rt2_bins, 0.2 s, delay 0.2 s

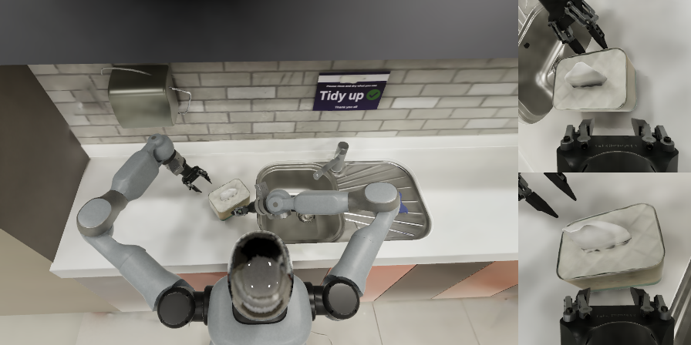R 453 74 60, 32 54 -78, 51 -79 -34, 63. L 541 212 119, -5 -48 -87, -51 76 -39, 57. Camera -193 17 1281, 57 -3 -82, -4 -100 1

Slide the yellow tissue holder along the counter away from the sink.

0 128 128 126 145 136 128 94 121 138 135 128 128 128 112
